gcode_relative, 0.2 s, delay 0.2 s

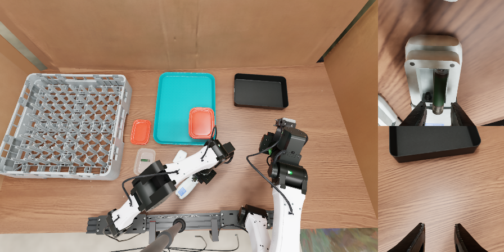R 286 -341 234, 68 -22 -70, -29 -96 2, 21. L 172 -63 45, -22 26 -94, -72 -69 -2, 22. Camera 54 -33 945, 37 0 -93, -4 -100 -1

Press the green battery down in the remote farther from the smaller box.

T1 G91 G1 X0.0 Y0.0 Z0.0 A0.0 B0.0 C0.0 S22.3
T2 G91 G1 X-4.3 Y8.4 Z2.3 A-3.2 B-2.9 C-0.1 S12.9
